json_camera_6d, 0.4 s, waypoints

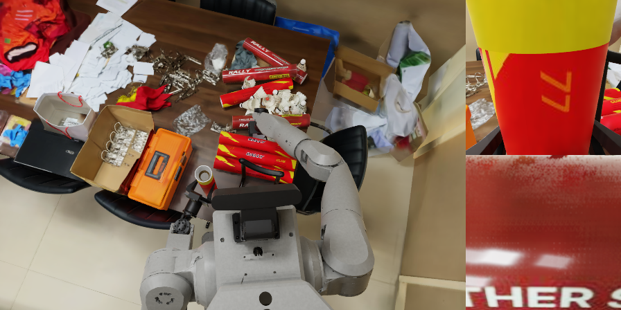R 134 -114 1668, 0 28 96, 100 -4 1, 66. L -112 113 1355, 43 -85 30, 90 41 -14, 67. Camera 1575, -1 -30 -95
{"right": {"position": [0.134, -0.114, 1.668], "rotation": [-0.040, -0.959, 0.280, 0.999, -0.040, 0.007], "gripper": 0.066}, "left": {"position": [-0.112, 0.113, 1.355], "rotation": [0.007, -0.331, -0.944, 0.902, 0.410, -0.137], "gripper": 0.067}}

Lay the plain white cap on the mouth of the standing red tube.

{"right": {"position": [0.134, -0.108, 1.665], "rotation": [0.032, -0.969, 0.246, 0.999, 0.024, -0.036], "gripper": 0.057}, "left": {"position": [-0.113, 0.112, 1.355], "rotation": [0.011, -0.329, -0.944, 0.903, 0.408, -0.132], "gripper": 0.060}}
